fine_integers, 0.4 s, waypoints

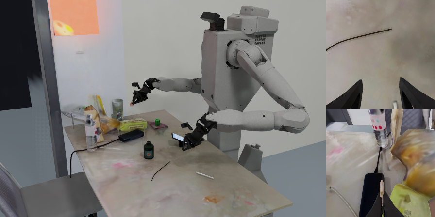R 538 -299 221, 78 43 -46, 40 -90 -16, 2. L 404 286 133, 38 -38 -84, -87 -46 -19, 45. Camera 1059 1694 926, -33 -88 -34, -94 35 0
53842,-29875,22057,-23891,-3902,-13963,168,40445,28626,13274,24489,-15673,8332,4471

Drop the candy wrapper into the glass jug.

53723,-44092,21972,-27997,-2221,-15832,0,35953,35108,7690,25881,-13540,5093,4098
